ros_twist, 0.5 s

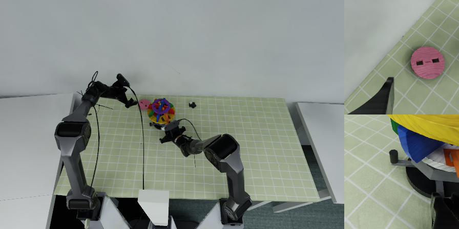R 382 -8 34, 71 47 -53, 55 -83 0, 13. L 522 195 129, 46 -49 -74, -76 -65 -4, 100. Camera -128 -32 944, 55 0 -83, 3 -100 2

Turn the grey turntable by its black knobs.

right_twist: {linear: {x: 0.000, y: 0.000, z: 0.000}, angular: {x: 0.00, y: 0.00, z: 0.00}}
right_gripper: {position: 0.012}
left_twist: {linear: {x: 0.029, y: -0.046, z: -0.112}, angular: {x: -0.14, y: -0.04, z: -0.32}}
left_gripper: {position: 0.100}
